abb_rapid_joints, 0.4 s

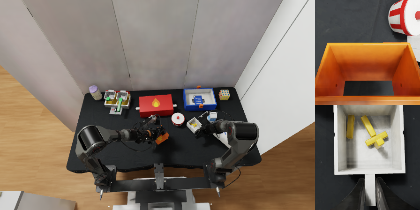R joints -4 93 -24 63 14 -99, 256 -274 29, 31 21 -93, 57 -82 1, 10. L joints -56 97 -39 -12 -2 -64, 213 -4 93, 33 -51 -79, 25 -77 59, 76. Camera -199 -4 1042, 55 1 -83, -3 -100 -3
T_ROB_R: MoveAbsJ [-4.4,93.1,-24.3,62.7,14.3,-99.3], vmax, fine, tool0;
T_ROB_R: g_MoveTo 9.8;
T_ROB_L: MoveAbsJ [-56.1,97.3,-38.7,-11.9,-1.7,-64.4], vmax, fine, tool0;
T_ROB_L: g_MoveTo 75.9;

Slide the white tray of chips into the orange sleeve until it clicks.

T_ROB_R: MoveAbsJ [-1.8,85.7,-25.0,38.7,21.8,-78.8], vmax, fine, tool0;
T_ROB_R: g_MoveTo 0.0;
T_ROB_L: MoveAbsJ [-53.0,98.5,-43.3,-21.4,8.9,-71.9], vmax, fine, tool0;
T_ROB_L: g_MoveTo 35.4;
